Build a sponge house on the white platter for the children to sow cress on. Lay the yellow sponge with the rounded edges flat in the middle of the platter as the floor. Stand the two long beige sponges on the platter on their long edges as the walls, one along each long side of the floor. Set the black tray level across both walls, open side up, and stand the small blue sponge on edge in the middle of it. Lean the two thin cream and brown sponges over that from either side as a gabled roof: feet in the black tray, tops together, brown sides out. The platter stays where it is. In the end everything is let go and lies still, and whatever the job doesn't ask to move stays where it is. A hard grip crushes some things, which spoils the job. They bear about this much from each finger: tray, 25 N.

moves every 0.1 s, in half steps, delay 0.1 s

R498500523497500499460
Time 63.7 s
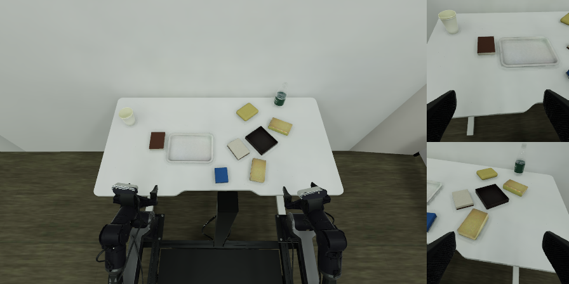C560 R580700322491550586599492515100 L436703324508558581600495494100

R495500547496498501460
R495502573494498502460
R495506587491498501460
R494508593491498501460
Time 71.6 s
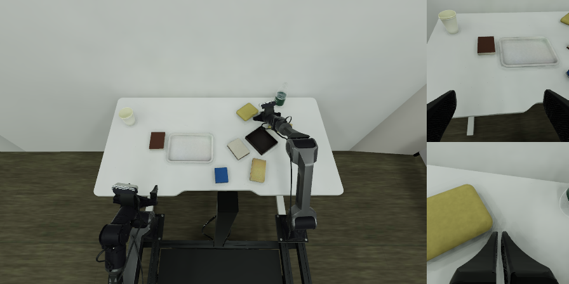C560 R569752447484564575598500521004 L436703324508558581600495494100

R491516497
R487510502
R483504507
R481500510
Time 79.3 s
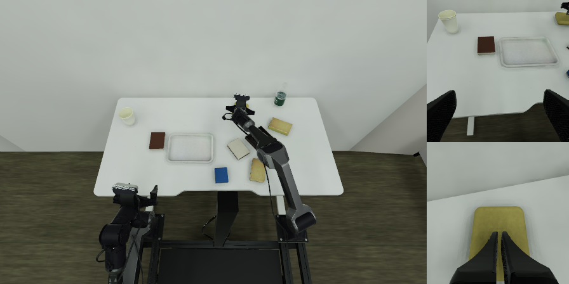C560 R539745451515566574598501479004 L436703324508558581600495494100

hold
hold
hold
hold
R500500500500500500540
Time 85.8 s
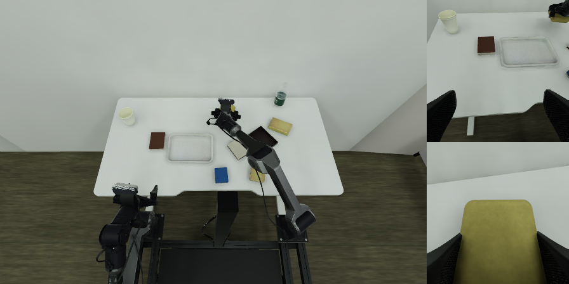C560 R519744441512569571599500484075 L436703324508558581600495494100

R449484462
R445484460503494498490
R443484454502494499490
R439486447
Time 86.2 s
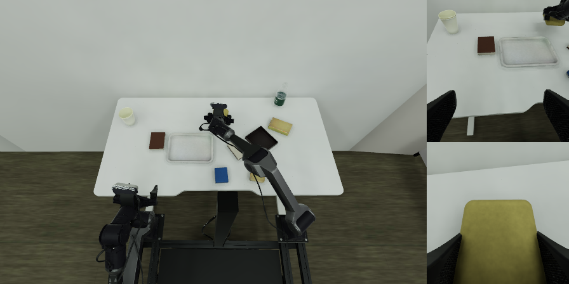C560 R509743434510569572599499487075 L436703324508558581600495494100

R452486460502496499490
R450488457503496498490
R446488452503494498490
R442488445503496498490
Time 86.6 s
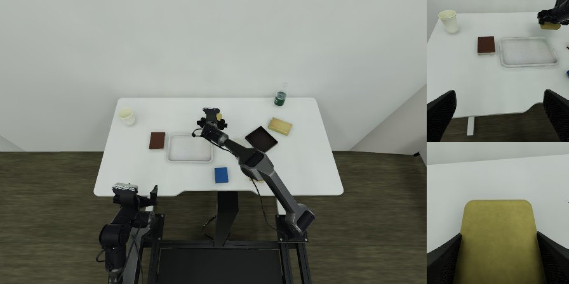C560 R500743426508569572599499489075 L436703324508558581600495494100

R452488457
R452488453504496499490
R448488450504494499490
R444490444506494501490
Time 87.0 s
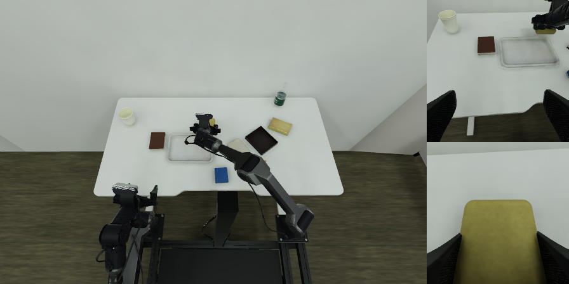C560 R492743418506569572600499492075 L436703324508558581600495494100

R456488455504494499490
R454490452504494499490
R450492447504494499490
R447494442504496499490
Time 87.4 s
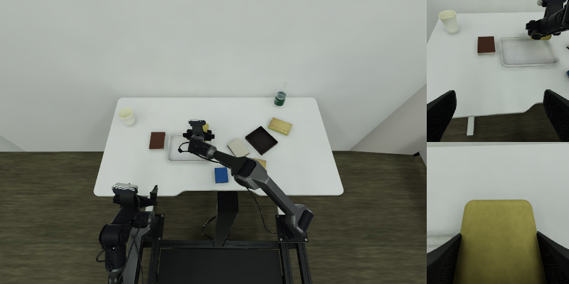C560 R484743409503568573600500496075 L436703324508558581600495494100

R458494451
R461500456504496499490
R466506463506496501490
R469508468
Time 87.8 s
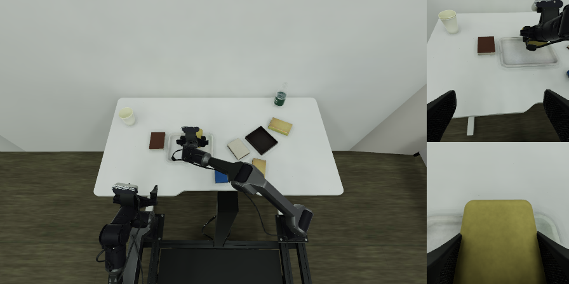C560 R476743400501568574600500499075 L436703324508558581600495494100

R477512472503498498490
R482512476
R486510486
R490508492504498499490
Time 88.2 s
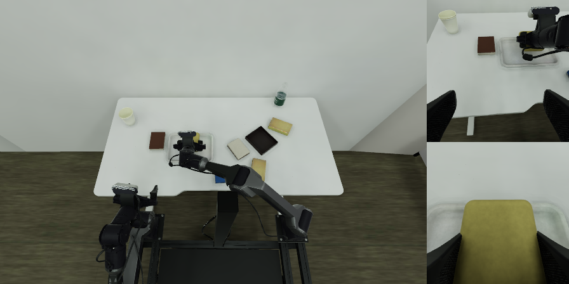C560 R473745396500567574600500500075 L436703324508558581600495494100

R492510496
R492514496
R491516494
R490520492
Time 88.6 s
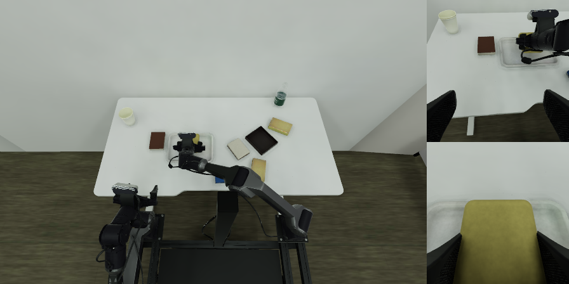C560 R473747395500567574600500499075 L436703324508558581600495494100

R490516492
R492510496
R493504497
R493502497
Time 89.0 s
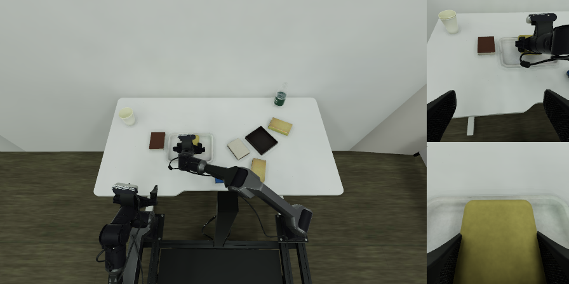C560 R472749395501567574600500499075 L436703324508558581600495494100

R492502498
R492502498
R493502497
R494500499
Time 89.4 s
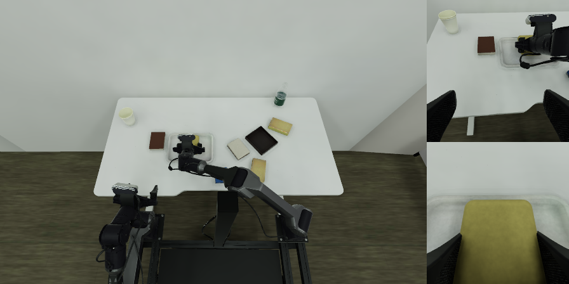C560 R472749394501566575600499500075 L436703324508558581600495494100

R496498501
hold
hold
hold
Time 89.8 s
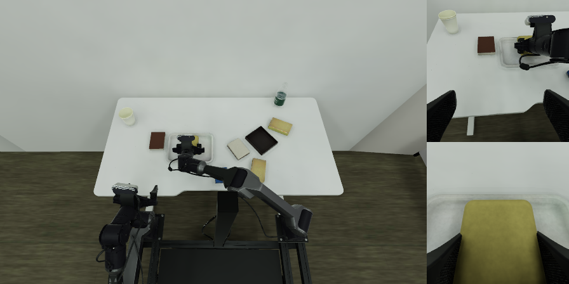C560 R472750394500566575600499500075 L436703324508558581600495494100

R498496501
hold
hold
hold
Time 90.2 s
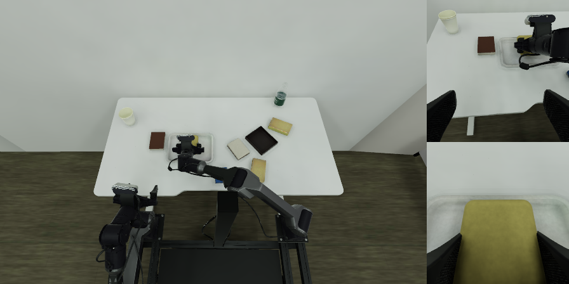C560 R471749394500566575600500500075 L436703324508558581600495494100

hold
R500506500503500501490
R501512502506498501490
R500514500506498498490
R502520499
R501520497
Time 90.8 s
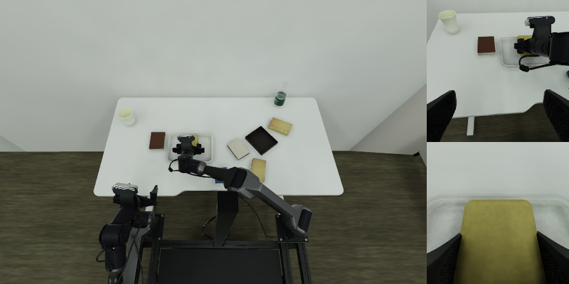C560 R471750395499564577600500501075 L436703324508558581600495494100

R501520497
R501522497
R501522497
R501520497
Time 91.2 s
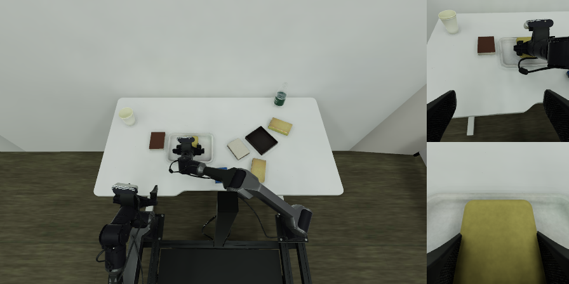C560 R471753395500563577600499501075 L436703324508558581600495494100

R501514497
R501506497
R501504497
R501506497
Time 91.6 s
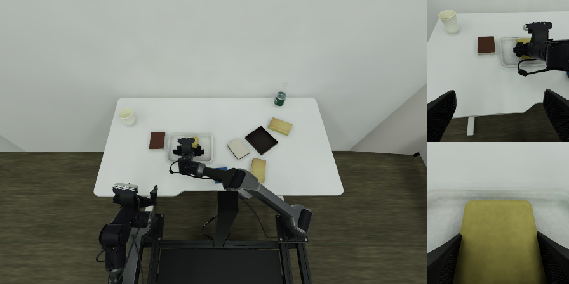C560 R471754395500563577600499501075 L436703324508558581600495494100

R502506499
R502504499
R502504499
hold
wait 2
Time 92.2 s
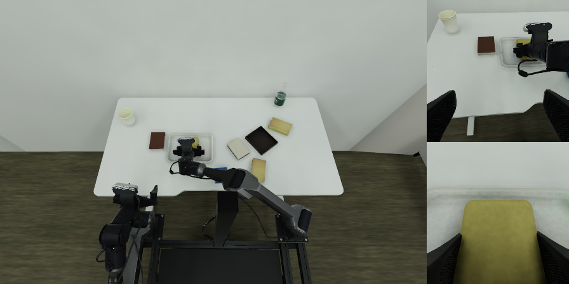C560 R471755395500563577600499501075 L436703324508558581600495494100

hold
R500500500500500500526
R500500500500500500526
R500500500500500500520
hold
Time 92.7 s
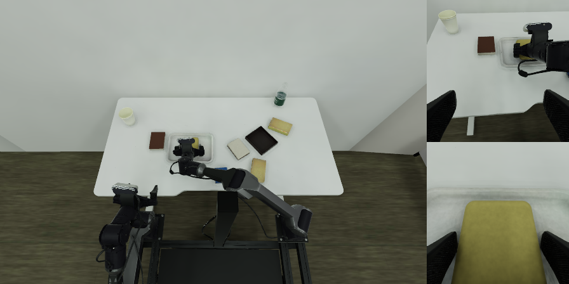C560 R471755395500563577600499501098 L436703324508558581600495494100

hold
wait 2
R501480487
R501462476
R502442463499500503500
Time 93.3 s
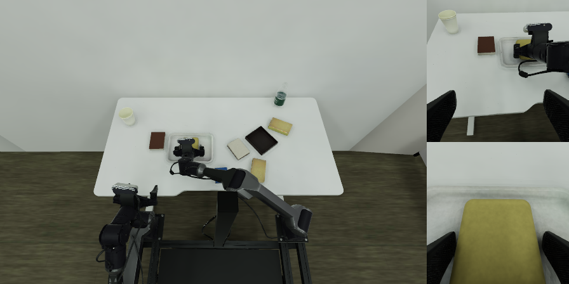C560 R472755394500564577600498502099 L436703324508558581600495494100

R502426460498502504500
R528436470489506502500
R552450477479508502500
R577470485471510500500
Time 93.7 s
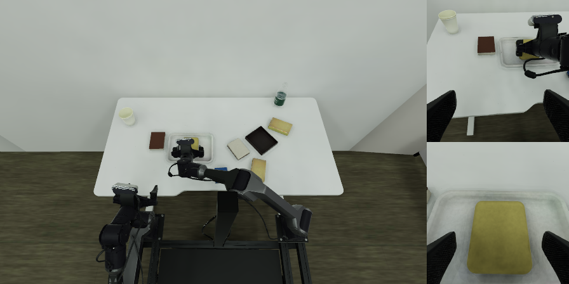C560 R472745387498565576600500503099 L436703324508558581600495494100

R590478495467512500500
R585484499468512499500
R583488495468510502500
R583490491468508502500
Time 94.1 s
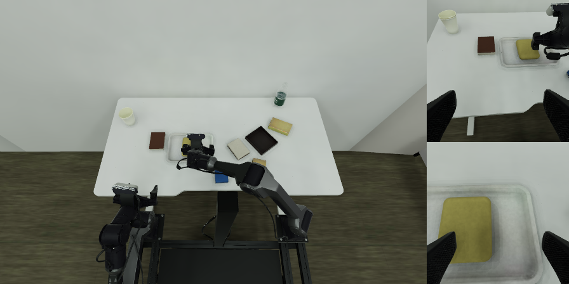C560 R486741386504577564600498497099 L436703324508558581600495494100

R580492488469506504500
R580492488470506505500
R582492486468506507500
R584492485468508507500
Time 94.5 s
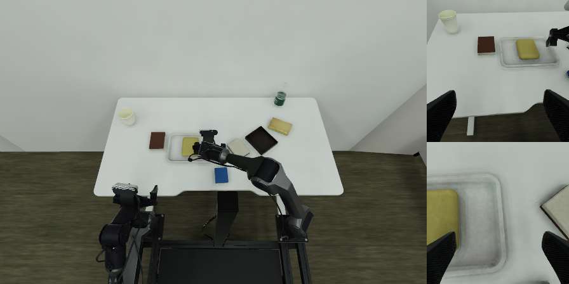C560 R500740384506587550600498493099 L436703324508558581600495494100

R584494485470508505500
R584494483470508505500
R583496481470506505500
R584496478470506505500
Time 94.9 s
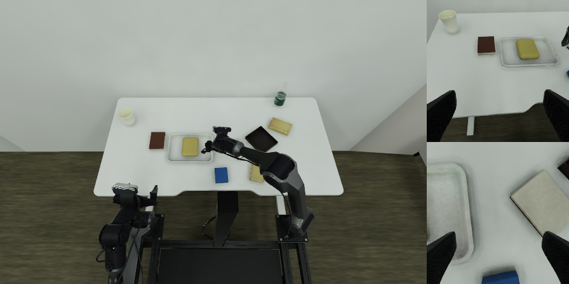C560 R514739382505594535599498489099 L436703324508558581600495494100

R586498477471506507500
R586498474470508505500
R588500473470508505500
R587500471471506507500
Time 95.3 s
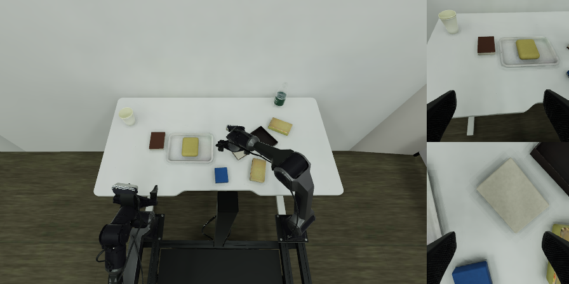C560 R528739380504598520599499486099 L436703324508558581600495494100

R584500471471506507500
R581502470472506509500
R580502469472506509500
R576504469474506508500
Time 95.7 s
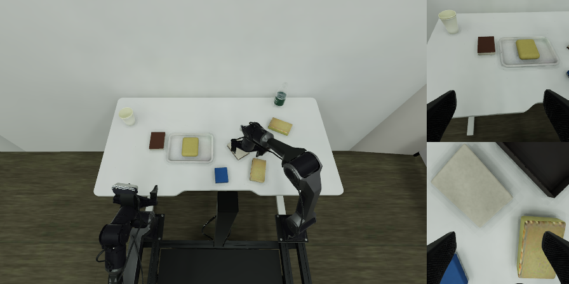C560 R543740377502600506598499482099 L436703324508558581600495494100

R551500476481504508500
R541502478484504505500
R536504478486504507500
R534506480486504507500
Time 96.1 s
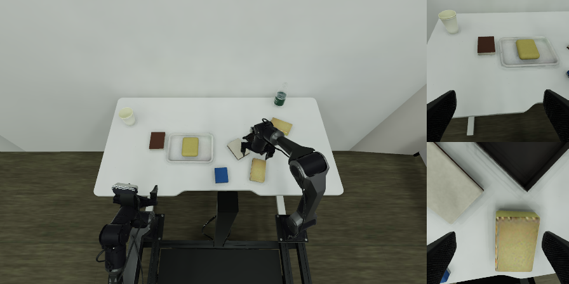C560 R553741374500600496598499480099 L436703324508558581600495494100

R531506482487504506500
R519502485492502506500
R509506489493502504500
R505508489494502506500
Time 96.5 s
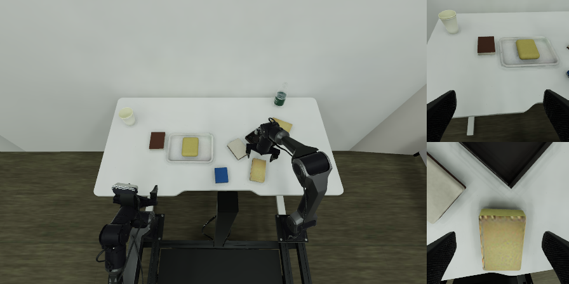C560 R558743372499600491598499480099 L436703324508558581600495494100

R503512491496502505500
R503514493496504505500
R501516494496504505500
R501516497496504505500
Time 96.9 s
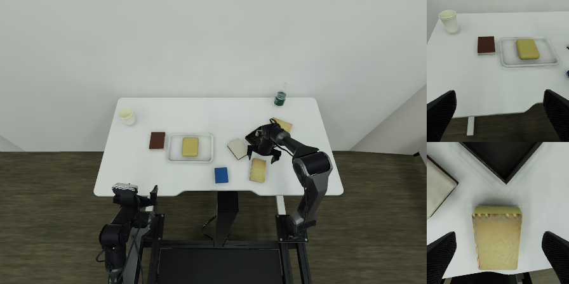C560 R559744370499599489598499479099 L436703324508558581600495494100

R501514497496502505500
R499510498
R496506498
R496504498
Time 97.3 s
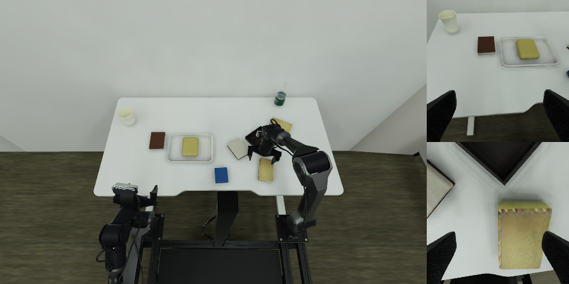C560 R560746370498599488598499480099 L436703324508558581600495494100

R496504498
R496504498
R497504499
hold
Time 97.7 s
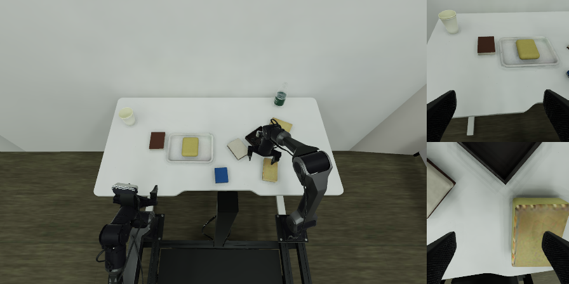C560 R559746370497599487598500479099 L436703324508558581600495494100

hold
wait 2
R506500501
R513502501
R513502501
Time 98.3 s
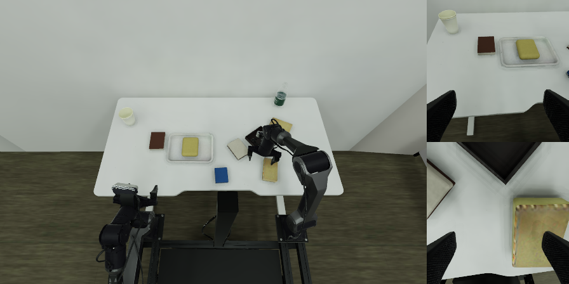C560 R560746370496599487598501478099 L436703324508558581600495494100

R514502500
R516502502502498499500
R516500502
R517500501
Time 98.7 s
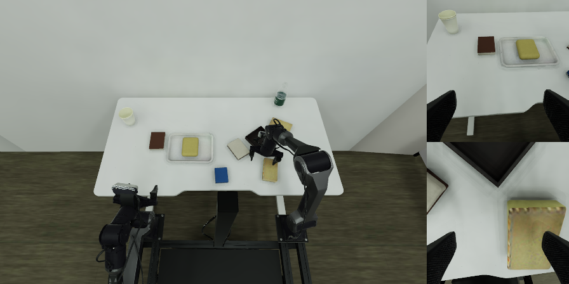C560 R562747370496599487598501478099 L436703324508558581600495494100

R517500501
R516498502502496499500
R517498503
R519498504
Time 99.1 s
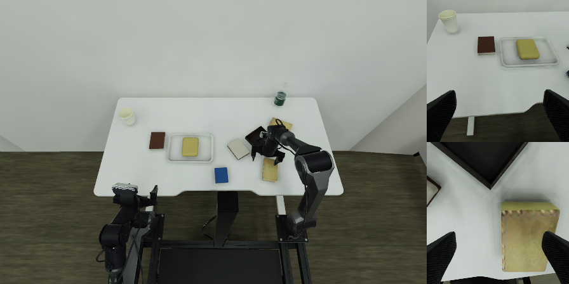C560 R564748370496599487598502479099 L436703324508558581600495494100

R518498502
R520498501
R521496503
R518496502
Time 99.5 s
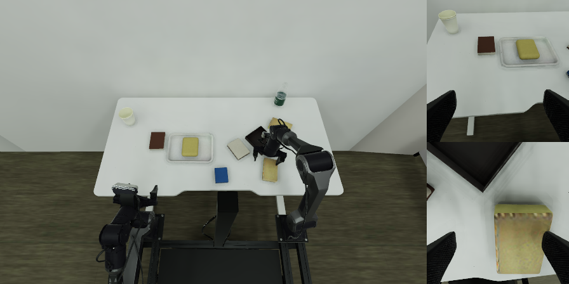C560 R566748370495599486598502479099 L436703324508558581600495494100

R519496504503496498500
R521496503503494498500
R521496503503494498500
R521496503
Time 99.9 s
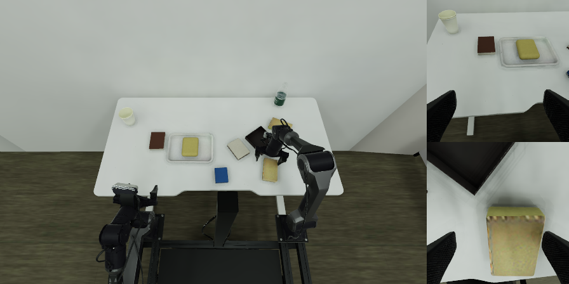C560 R569749370495599486598502480099 L436703324508558581600495494100

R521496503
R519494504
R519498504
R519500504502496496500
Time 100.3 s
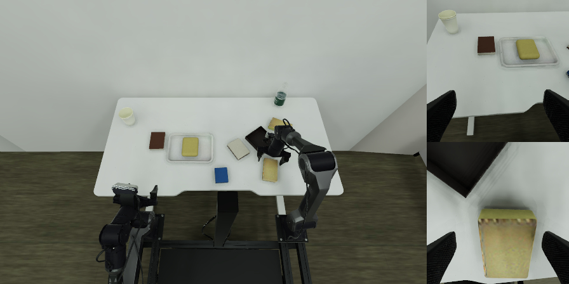C560 R571749370495599487598502480099 L436703324508558581600495494100

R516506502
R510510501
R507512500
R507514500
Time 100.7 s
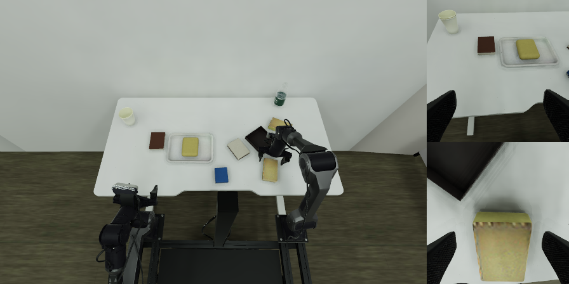C560 R572750371495599487598502481099 L436703324508558581600495494100

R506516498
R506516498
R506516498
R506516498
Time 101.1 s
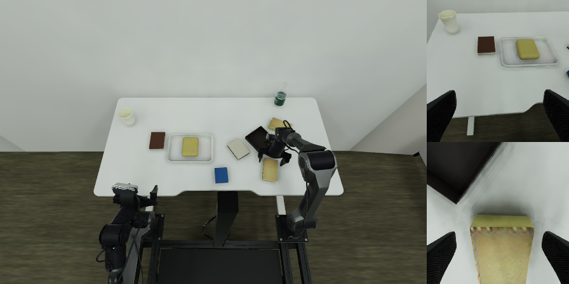C560 R572752371495599487598502481099 L436703324508558581600495494100

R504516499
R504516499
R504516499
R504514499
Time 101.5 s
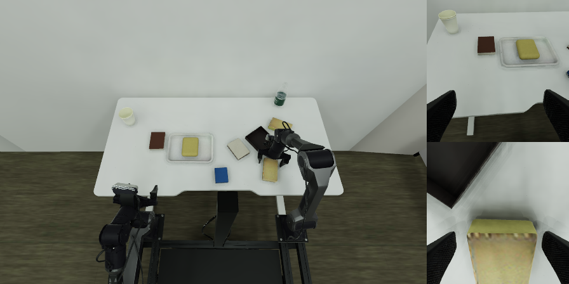C560 R573755371495599488598502481099 L436703324508558581600495494100

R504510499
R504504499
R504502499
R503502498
